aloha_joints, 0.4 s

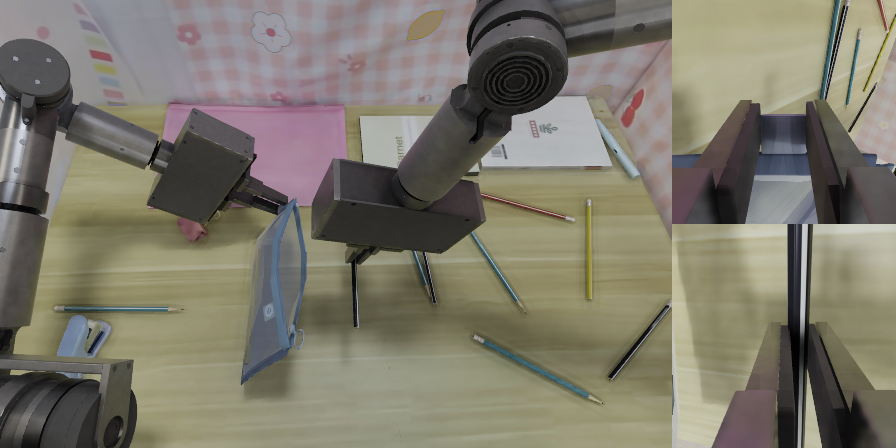R joints -8 96 155 67 -86 49 75, 424 38 131, 4 27 -96, -1 -96 -27, 6. L joints -121 -99 91 -77 -48 102 -25, 533 148 85, -7 -81 -58, 15 -58 80, 16. Camera 212 81 586, 49 -4 -87, -4 -100 2
[-2.105, -1.732, 1.592, -1.336, -0.845, 1.772, -0.443, 0.20, -0.138, 1.682, 2.709, 1.177, -1.498, 0.862, 1.303, 0.08]

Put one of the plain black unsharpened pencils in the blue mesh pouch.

[-2.105, -1.732, 1.592, -1.336, -0.845, 1.772, -0.443, 0.00, -0.075, 1.683, 2.664, 1.116, -1.364, 0.726, 1.311, 0.00]
